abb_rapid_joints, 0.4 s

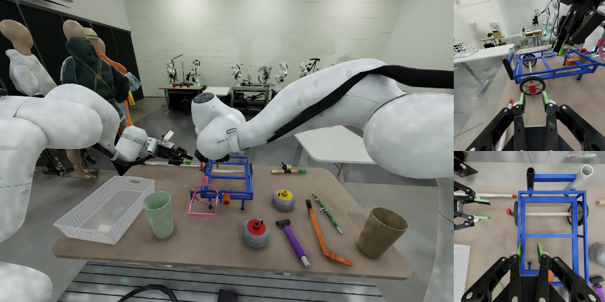R joints 27 22 22 -95 -30 126 62, 537 67 157, 37 -1 -93, 3 -100 2, 35. L joints -4 32 9 -99 -77 96 135, 642 204 110, -1 -94 -33, -100 3 -5, 43. Camera -102 -27 571, 88 4 -47, 6 -100 1
T_ROB_R: MoveAbsJ [27.3,22.1,22.2,-94.9,-30.5,125.9,61.7], vmax, fine, tool0;
T_ROB_R: g_MoveTo 35.0;
T_ROB_L: MoveAbsJ [-4.3,31.8,8.9,-99.2,-76.6,96.2,135.0], vmax, fine, tool0;
T_ROB_L: g_MoveTo 42.5;

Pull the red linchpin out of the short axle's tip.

T_ROB_R: MoveAbsJ [28.8,31.6,23.2,-83.1,-36.6,123.9,65.2], vmax, fine, tool0;
T_ROB_R: g_MoveTo 35.1;
T_ROB_L: g_MoveTo 42.3;
